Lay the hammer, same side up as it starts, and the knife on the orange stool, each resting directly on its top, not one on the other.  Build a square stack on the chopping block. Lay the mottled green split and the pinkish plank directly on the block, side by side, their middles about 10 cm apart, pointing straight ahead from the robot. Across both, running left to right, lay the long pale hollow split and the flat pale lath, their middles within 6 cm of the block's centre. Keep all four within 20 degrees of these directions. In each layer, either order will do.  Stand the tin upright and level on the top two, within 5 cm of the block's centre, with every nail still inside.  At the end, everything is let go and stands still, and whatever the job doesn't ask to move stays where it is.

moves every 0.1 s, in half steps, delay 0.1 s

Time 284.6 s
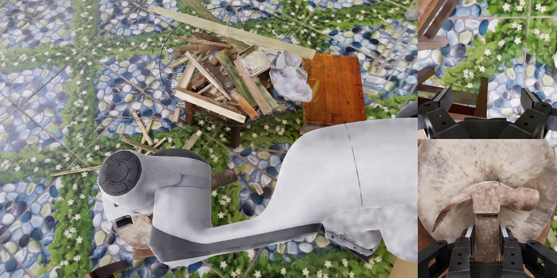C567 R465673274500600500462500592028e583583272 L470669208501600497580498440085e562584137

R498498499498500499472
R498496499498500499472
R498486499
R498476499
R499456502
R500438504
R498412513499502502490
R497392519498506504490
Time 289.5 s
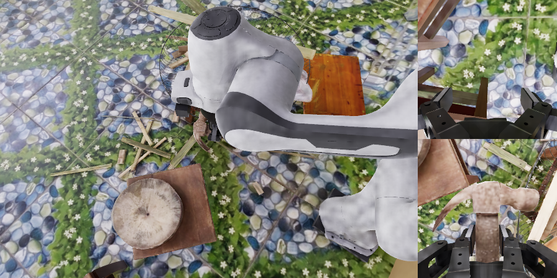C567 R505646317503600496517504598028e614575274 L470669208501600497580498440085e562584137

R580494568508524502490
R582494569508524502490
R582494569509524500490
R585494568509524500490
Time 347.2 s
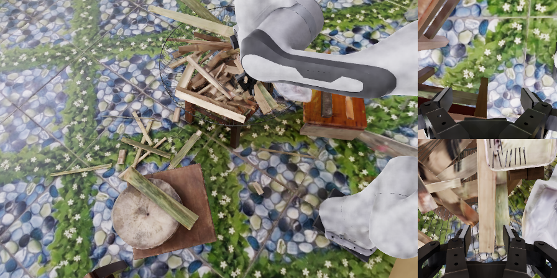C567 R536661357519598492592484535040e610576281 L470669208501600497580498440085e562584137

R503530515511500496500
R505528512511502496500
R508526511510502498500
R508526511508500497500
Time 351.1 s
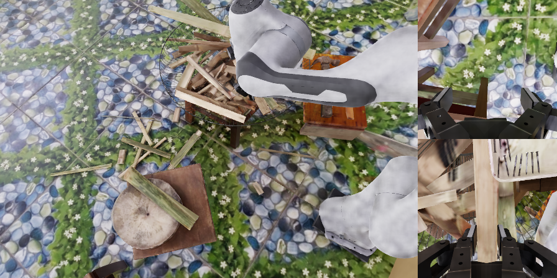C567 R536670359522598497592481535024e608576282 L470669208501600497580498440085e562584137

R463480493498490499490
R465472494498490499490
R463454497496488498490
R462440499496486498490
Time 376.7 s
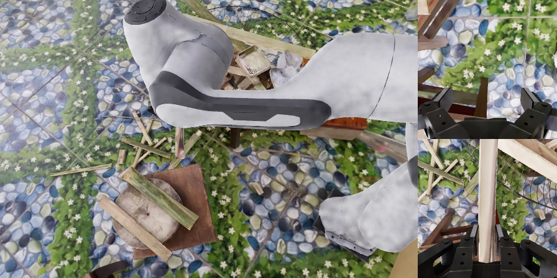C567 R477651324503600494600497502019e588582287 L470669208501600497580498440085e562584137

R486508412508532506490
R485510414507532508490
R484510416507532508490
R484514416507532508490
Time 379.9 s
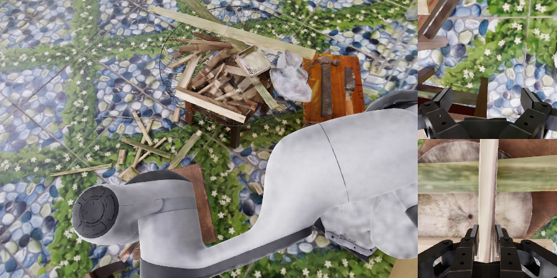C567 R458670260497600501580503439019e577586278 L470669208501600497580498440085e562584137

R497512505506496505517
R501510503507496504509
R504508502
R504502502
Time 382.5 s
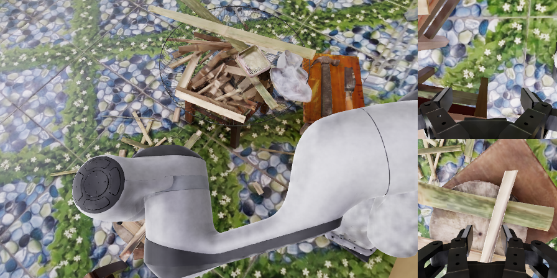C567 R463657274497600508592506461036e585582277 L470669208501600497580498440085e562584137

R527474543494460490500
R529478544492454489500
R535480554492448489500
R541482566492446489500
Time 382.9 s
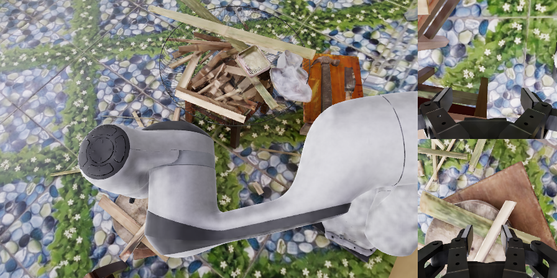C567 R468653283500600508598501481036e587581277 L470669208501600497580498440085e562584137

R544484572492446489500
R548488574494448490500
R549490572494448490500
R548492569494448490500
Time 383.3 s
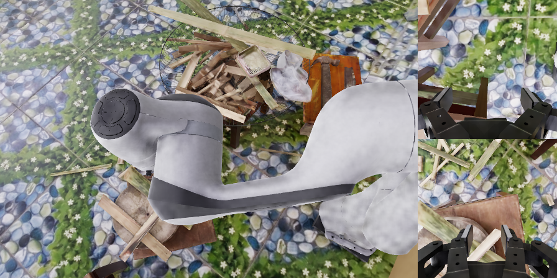C567 R473651296503600509600496506036e590580278 L470669208501600497580498440085e562584137

R549492567494448490500
R549492567492448489500
R548492569492448489500
R548490569494446490500
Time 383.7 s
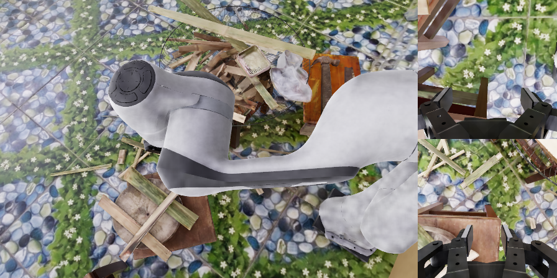C567 R479650308506599510595491530036e593579278 L470669208501600497580498440085e562584137

R545490570494446490500
R547490571496446491500
R546490573496448489500
R545492575496448489500
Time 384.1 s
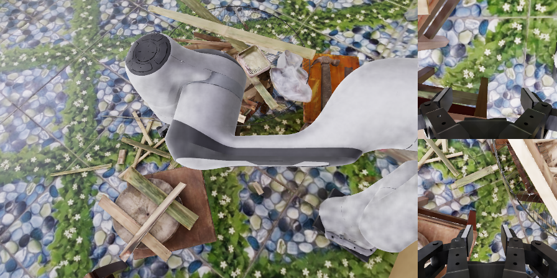C567 R486650320508599511584487553036e595578279 L470669208501600497580498440085e562584137

R546492577498446490500
R546492577498446490500
R533494555499460493500
R529494548501464494500
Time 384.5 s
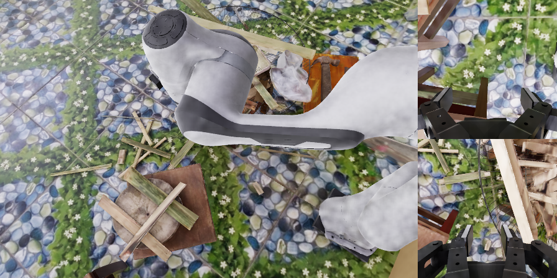C567 R492649332510599512569484571036e597578279 L470669208501600497580498440085e562584137

R523494543501466494500
R521494542501466494500
R515494537500472496500
R514496534499476497500
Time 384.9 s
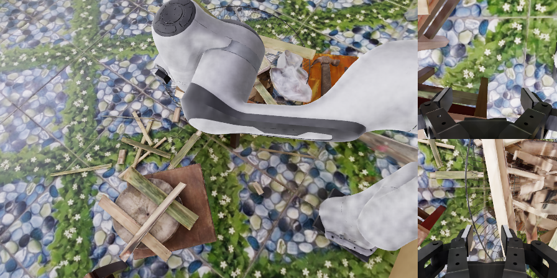C567 R496648338511598514558482580036e598578279 L470669208501600497580498440085e562584137

R510496530499478497500
R509496527501480498500
R508496524500482500500
R506496523500482500500
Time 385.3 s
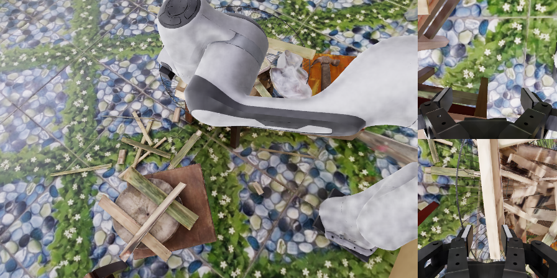C567 R498648342512598515551481584036e598578280 L470669208501600497580498440085e562584137

R506496523500482500500
R506498523500482500500
R503498520500486500500
R500498513502490501500
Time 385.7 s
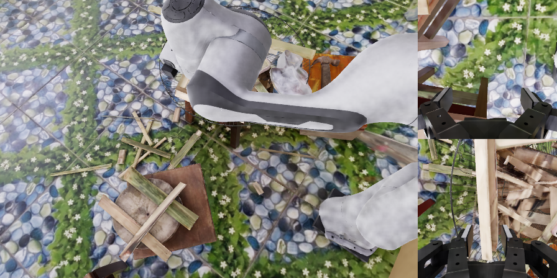C567 R500648345512598515546481587036e599578280 L470669208501600497580498440085e562584137

R498498508502492501500
R497498505502492501500
R497498505502492501500
R495498504500492500500
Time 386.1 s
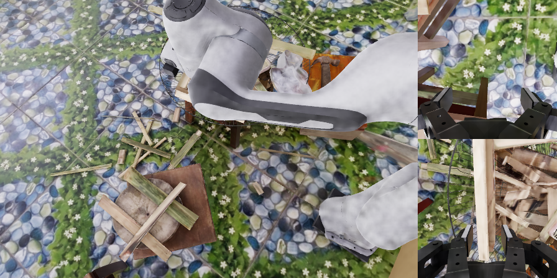C567 R500647346512598516544481588036e599578280 L470669208501600497580498440085e562584137

R498500504
hold
hold
hold
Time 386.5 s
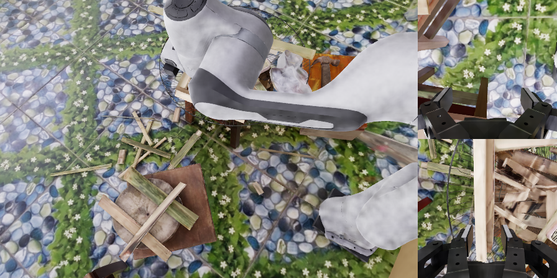C567 R500647346511598516542481589036e599578280 L470669208501600497580498440085e562584137

hold
hold
hold
hold
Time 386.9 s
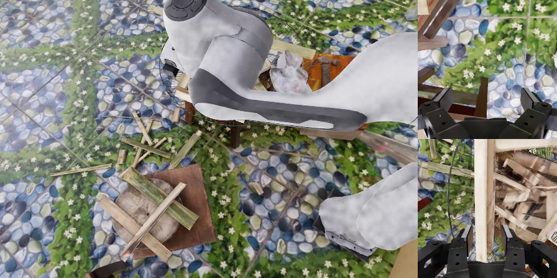C567 R500647346511598516541481589036e599578280 L470669208501600497580498440085e562584137

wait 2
R493524501509502496500
R486550502521500490500
R479570501527502487500
R477578497527502487500
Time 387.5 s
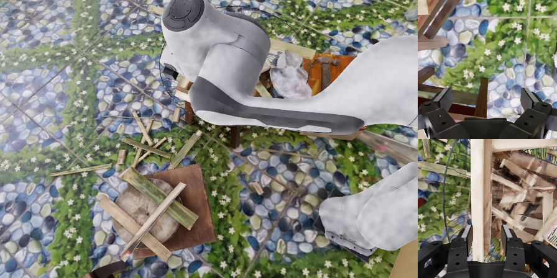C567 R500650347514597522540474588036e598578280 L470669208501600497580498440085e562584137

R477572497524502488500
R481550502517504493500
R487538507508504497500
R491530509504504500500
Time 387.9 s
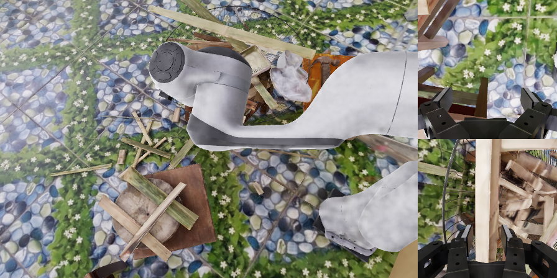C567 R498659346520592533537462585036e595579281 L470669208501600497580498440085e562584137

R495526511
R495526509
R495526509
R495526509
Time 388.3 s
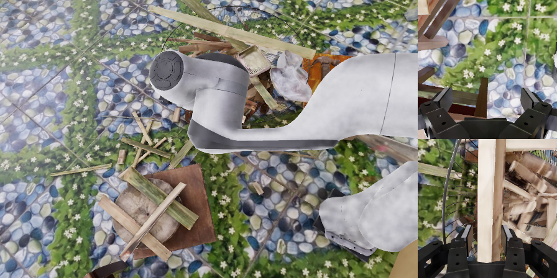C567 R497663346520592534536461584036e594579282 L470669208501600497580498440085e562584137

R495526511
R495524511
R495518509501506503500
R495512509501506503500
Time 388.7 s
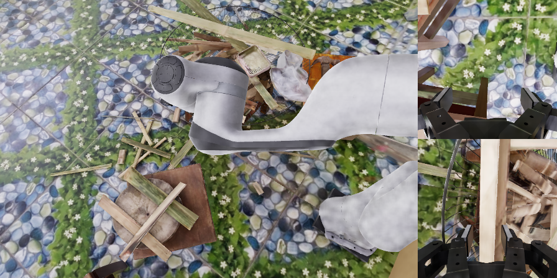C567 R497666347520592534536461584036e594579283 L470669208501600497580498440085e562584137

R495510506
R495508506
R495508506
R495508506
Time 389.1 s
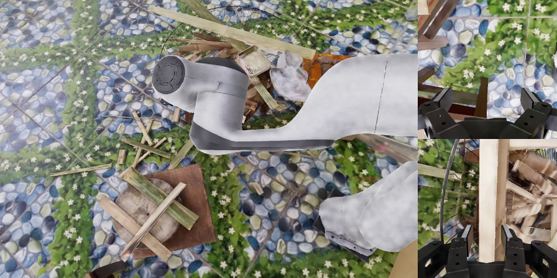C567 R497667347520592534537461584036e594579283 L470669208501600497580498440085e562584137

R495506504
R495504502
R496502498
R495502497
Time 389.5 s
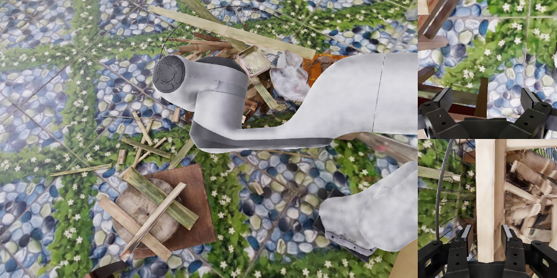C567 R497668348520592534539460583036e593580284 L470669208501600497580498440085e562584137

R495502497
R495502497
R495502497
R495502497
R495502497
R497502496
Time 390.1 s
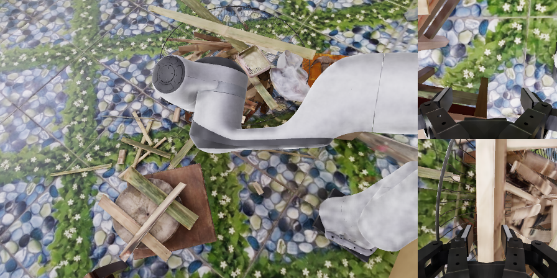C567 R497667348520592534539460583036e593580284 L470669208501600497580498440085e562584137

hold
hold
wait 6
R501500498498500499464
R501500498498500499464
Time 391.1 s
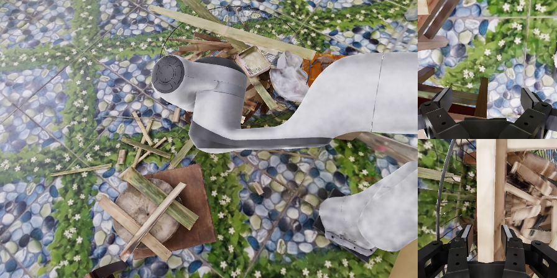C567 R497668348520592534539461583034e593580284 L470669208501600497580498440085e562584137

R501500498498500499467
R504492502500500500476
R504492502500500500481
R504492502500500500481
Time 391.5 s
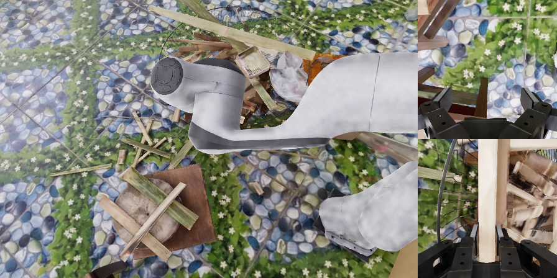C567 R496668348520592534539461583019e593580284 L470669208501600497580498440085e562584137

R503490499500500500481
R503488499
R502478496
R500470496
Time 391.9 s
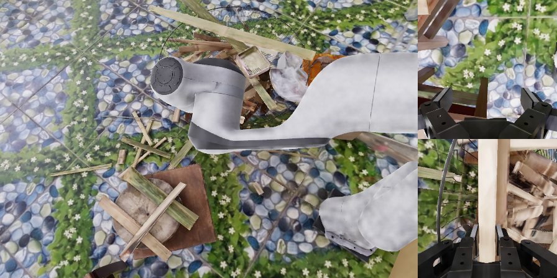C567 R496668348520592534539461583019e593580284 L470669208501600497580498440085e562584137

R499452493
R499438493
R497422487499506502490
R497412485500514500490
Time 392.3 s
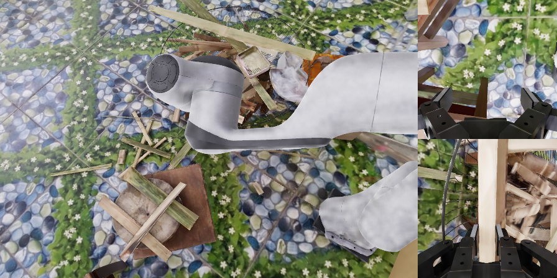C567 R495665346521592534540461583019e592580284 L470669208501600497580498440085e562584137

R495410479500520500490
R490414475501524503490
R491438482501520503490
R493464492499512502490
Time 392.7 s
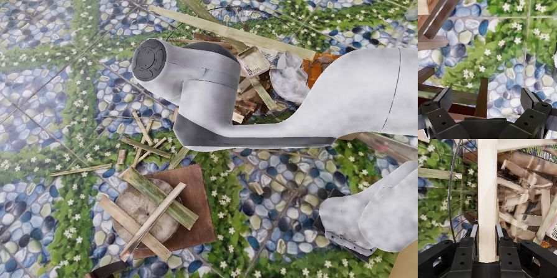C567 R495654343524592532546461579019e592580283 L470669208501600497580498440085e562584137

R497482501499506502490
R499492506
R501492507
R502490505
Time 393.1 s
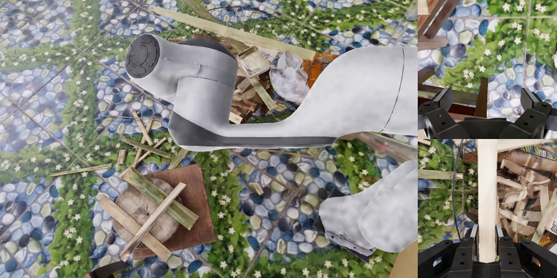C567 R494652342524592531549461578019e591580284 L470669208501600497580498440085e562584137

R502488505
R503490504
R504494505
R504498502
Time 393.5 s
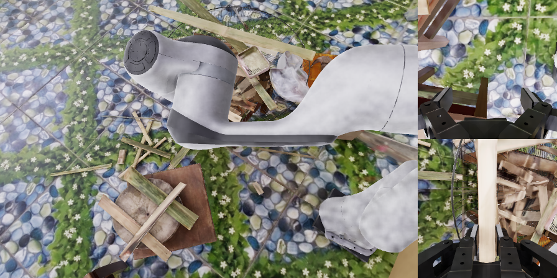C567 R493650342524592531550461578019e591580284 L470669208501600497580498440085e562584137

R504500502
hold
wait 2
R489500478498514504490
R477500457497528510490
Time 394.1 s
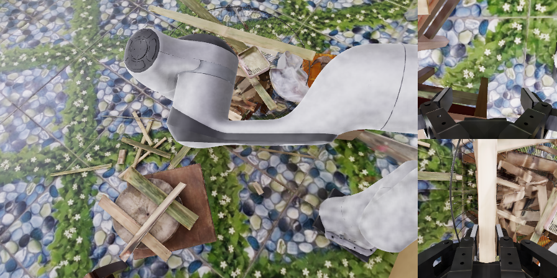C567 R494650343524592530550461577019e591580284 L470669208501600497580498440085e562584137

R462500438495542513490
R450500427495548518490
R442502424495552518490
R440504424495552518490
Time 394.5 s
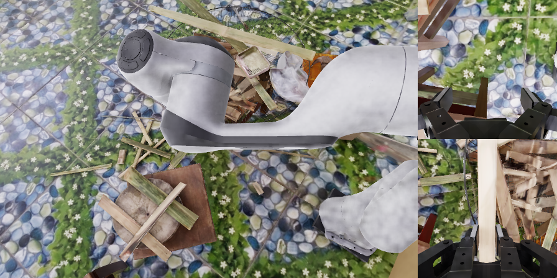C567 R490650334522595523567468566019e590581284 L470669208501600497580498440085e562584137

R441504427494554517490
R441504427493554519490
R441504427493554519490
R442504428493554519490
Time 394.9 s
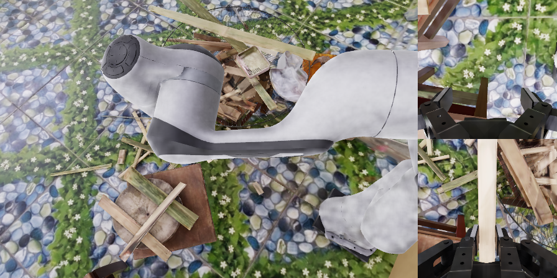C567 R483650323518597515585477547019e587582284 L470669208501600497580498440085e562584137

R441504427495554520490
R438504428495554520490
R435506429495554522490
R436508432495554522490
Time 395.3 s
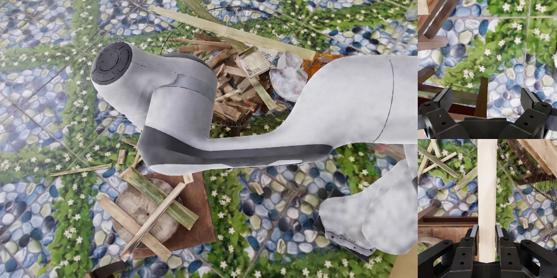C567 R476650312513599507597486522019e586582284 L470669208501600497580498440085e562584137

R438510432495554522490
R443512435495554522490
R447516437496554521490
R450518439496552521490
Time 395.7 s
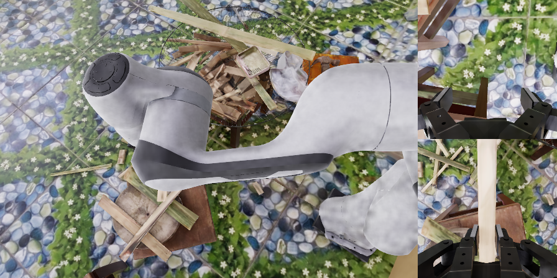C567 R469650303505600502600495499019e585583283 L470669208501600497580498440085e562584137

R449524432500546518490
R448528426503542517490
R444534420506540514490
R442540419508540515490
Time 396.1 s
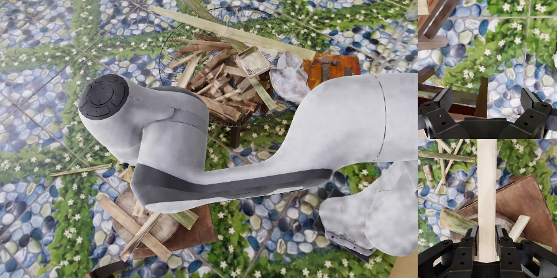C567 R462651292496600500596504472019e584583281 L470669208501600497580498440085e562584137

R441546425511542514490
R443548431512542515490
R457540456512530511490
R464544466511524510490
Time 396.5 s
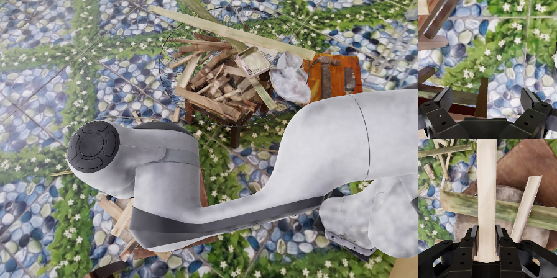C567 R455656279491600504588510453019e581584279 L470669208501600497580498440085e562584137

R467544477511522510490
R468546479511520510490
R474540485509514509490
R480540490507508508490
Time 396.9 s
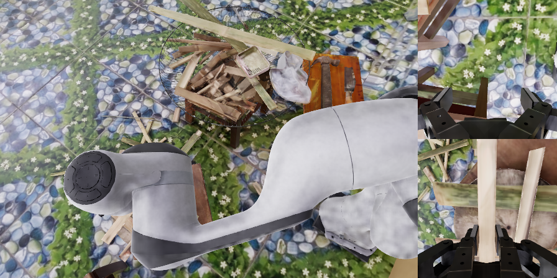C567 R451661274489599507581513443019e578586279 L470669208501600497580498440085e562584137

R485536499508504506490
R489534504508502506490
R489532504509500505490
R490530502507500504490
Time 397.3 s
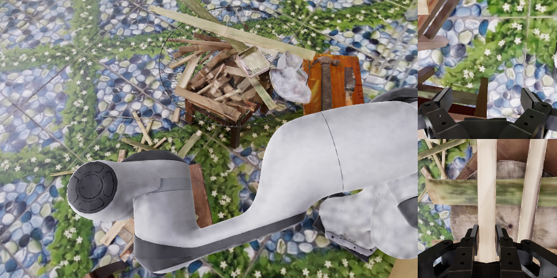C567 R450665273488599507579514441019e576586279 L470669208501600497580498440085e562584137

R490530502506498505490
R490530502506498505490
R490528502508498506490
R492522503509498505490
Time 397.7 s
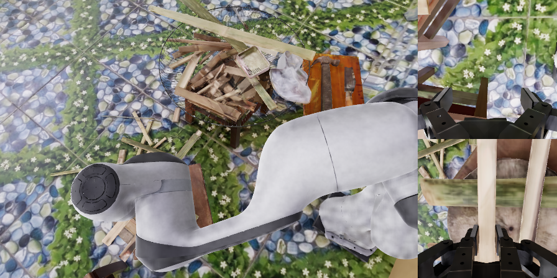C567 R450668273488599507579514441019e575587279 L470669208501600497580498440085e562584137

R492516503509498505490
R493510501506498505519
R492510503506498505519
R492510503506500505519
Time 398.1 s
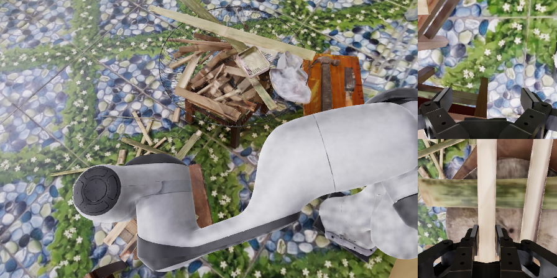C567 R450669273488599508579514441023e575587279 L470669208501600497580498440085e562584137

R495508502507500504512
R498506499
hold
hold
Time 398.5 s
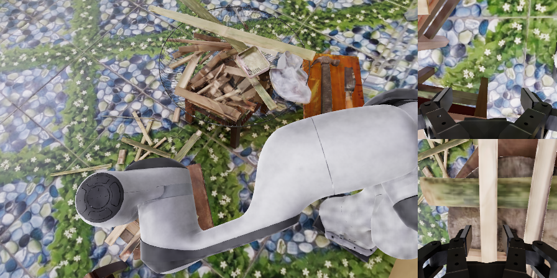C567 R449670273486599510579517441038e575587279 L470669208501600497580498440085e562584137

hold
hold
hold
hold
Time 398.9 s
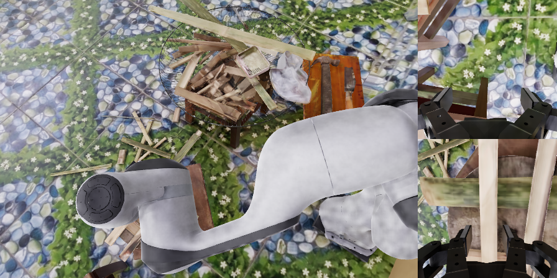C567 R449671273486598511579518441038e575587279 L470669208501600497580498440085e562584137

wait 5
R502472501
R503446504
R518426522499494497500
R536416539498486495500
R553422554497480492500
R565434562494478490500
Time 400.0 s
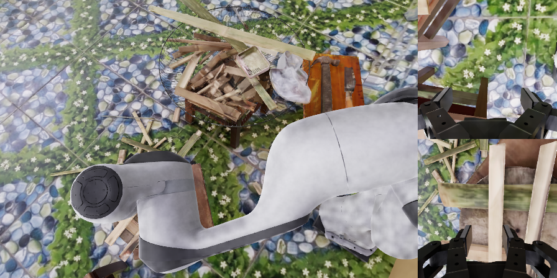C567 R450662277485598513580520444038e578585278 L470669208501600497580498440085e562584137

R557456547494482490500
R564470546494482490500
R569480546494480490500
R561488534493482492500
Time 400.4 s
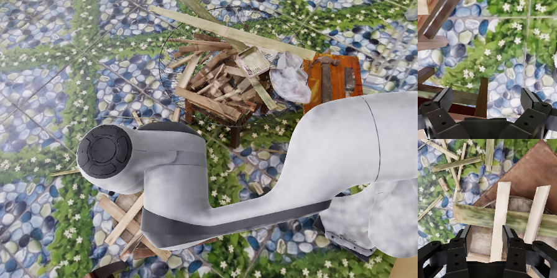C567 R456654287486598511585518450038e584582278 L470669208501600497580498440085e562584137

R566488542494480490500
R570490547496478491500
R577492555494476490500
R581492561494476490500
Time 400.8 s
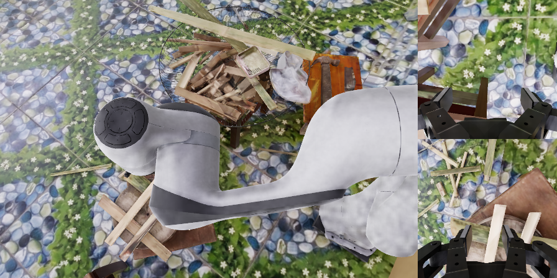C567 R462652295488599510589515458038e589580278 L470669208501600497580498440085e562584137

R585494563493476492500
R585494563493476492500
R584496560493476492500
R583496558493476492500
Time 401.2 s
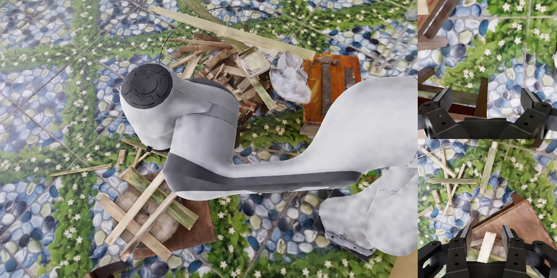C567 R472651307491599509594512467038e595578277 L470669208501600497580498440085e562584137

R581496557493476492500
R579496556493476492500
R577496555492476494486
R577496555492476494486
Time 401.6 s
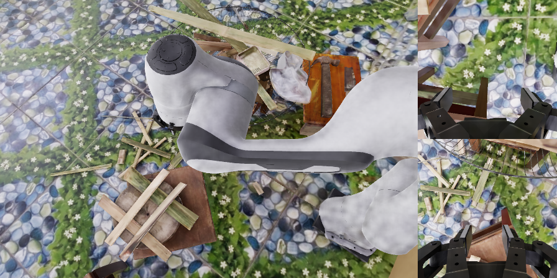C567 R482650319493599509597509477036e600577276 L470669208501600497580498440085e562584137

R576496554492476494489
R576496554492476494500
R574496553492476494500
R572496552492476494500
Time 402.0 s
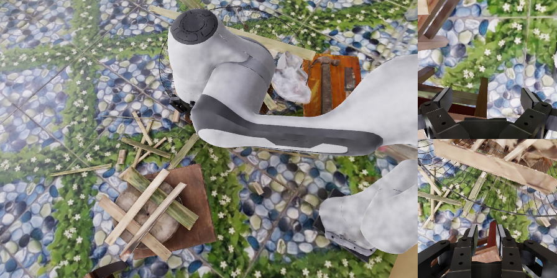C567 R491650330496600508599505486024e603577275 L470669208501600497580498440085e562584137

R572496552491476495500
R570494551491474495500
R570494551491474495500
R570494551491474495500
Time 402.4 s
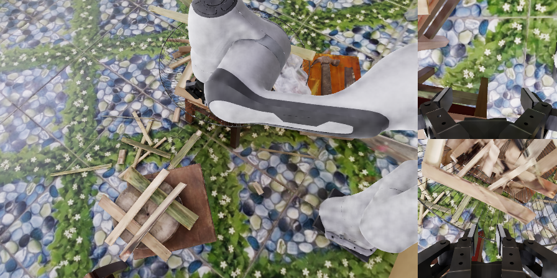C567 R501649342498600508600502497024e605576276 L470669208501600497580498440085e562584137

R568496552491476495500
R568496552491476495500
R567496554492476494500
R569494555492474494500
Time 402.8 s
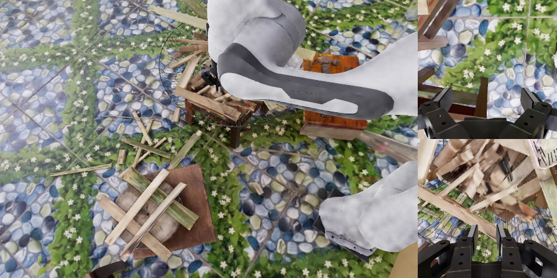C567 R510649352500600506600500507024e607576277 L470669208501600497580498440085e562584137

R568494557494474495500
R566490560495474493500
R564490564495474493500
R563488566495474493500
